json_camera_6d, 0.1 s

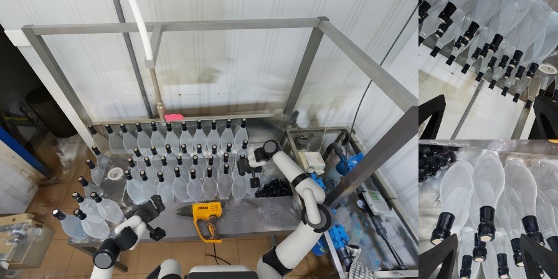R 188 159 1034, -3 47 88, -99 10 -9, 63. L -236 254 815, -1 -18 98, -83 56 9, 90. Camera 1158, 0 -65 -76
{"right": {"position": [0.188, 0.159, 1.034], "rotation": [0.133, 0.876, -0.465, -0.991, 0.104, -0.086], "gripper": 0.063}, "left": {"position": [-0.236, 0.254, 0.815], "rotation": [0.564, 0.812, 0.152, -0.826, 0.556, 0.093], "gripper": 0.090}}

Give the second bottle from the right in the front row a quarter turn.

{"right": {"position": [0.187, 0.148, 1.050], "rotation": [0.136, 0.867, -0.480, -0.990, 0.107, -0.088], "gripper": 0.063}, "left": {"position": [-0.236, 0.254, 0.815], "rotation": [0.564, 0.812, 0.152, -0.826, 0.556, 0.093], "gripper": 0.089}}
